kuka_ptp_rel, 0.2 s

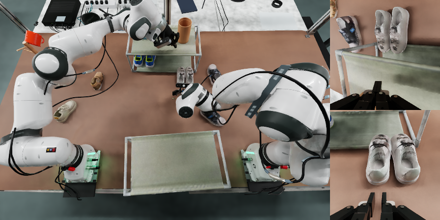R joints 69 32 -16 -121 -89 150 141, 438 -89 32, 73 -3 -69, -4 -100 1, 16. L joints 1 69 -70 -68 52 128 126, 644 -41 228, 11 -50 -86, 6 87 -49, 0. Camera -50 18 932, 35 1 -94, -1 -100 -1

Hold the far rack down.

R: PTP_REL {A1 0.01, A2 -0.01, A3 0.01, A4 -0.04, A5 0.06, A6 -0.08, A7 0.04}
R: GRIP(15.6)
L: PTP_REL {A1 0.02, A2 0.00, A3 0.01, A4 -0.05, A5 0.01, A6 0.03, A7 -0.01}
